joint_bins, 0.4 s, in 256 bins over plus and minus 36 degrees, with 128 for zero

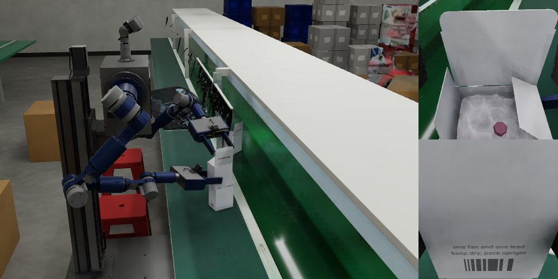R joints -136 79 73 -123 23 -2 -28, 336 -154 140, 92 33 -21, 34 -94 0, 63. L joints -83 -121 145 -112 -1 71 27, 365 -146 261, 31 -86 -41, -94 -34 0, 84. Camera 84 -1768 902, 13 93 -34, 99 -14 0

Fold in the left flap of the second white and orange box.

128 128 128 128 128 128 128 171 133 134 124 135 123 114 135 142
